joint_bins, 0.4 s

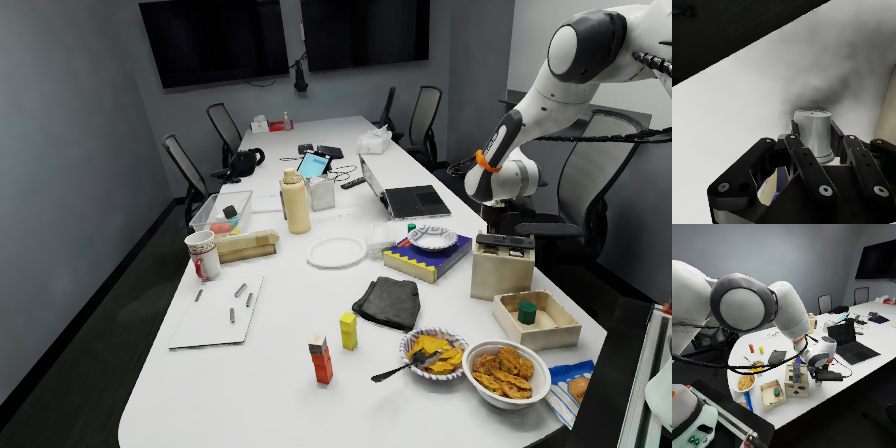R joints -44 51 2 -101 -2 152 -64, 474 -430 28, 0 1 -100, -35 94 1, 35. Camera 109 562 630, 66 -62 -43, -72 -69 -10

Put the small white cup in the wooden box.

128 114 128 120 128 119 128 0
